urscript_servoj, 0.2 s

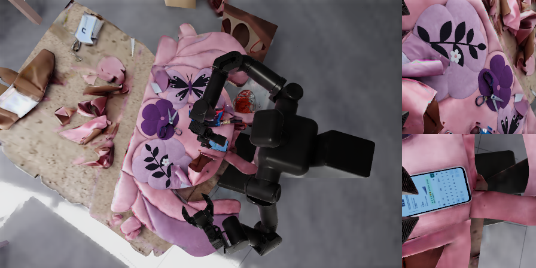R joints 82 -160 -81 -107 -18 2 80, 283 59 213, -28 6 -96, 16 99 1, 27. L joints 28 34 68 -152 16 70 -83, 289 373 311, 61 -47 -64, -63 -78 -2, 103. Camera 275 256 1536, 6 -17 -98, -95 -31 0
servoj([1.4278, -2.7890, -1.4146, -1.8600, -0.3099, 0.0366, 1.3928]) # right
rq_move(188) # right
servoj([0.4912, 0.5948, 1.1897, -2.6604, 0.2842, 1.2236, -1.4513]) # left
rq_move(0) # left

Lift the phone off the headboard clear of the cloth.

servoj([1.4440, -2.8059, -1.3908, -1.8293, -0.2716, -0.0487, 1.4087]) # right
rq_move(88) # right
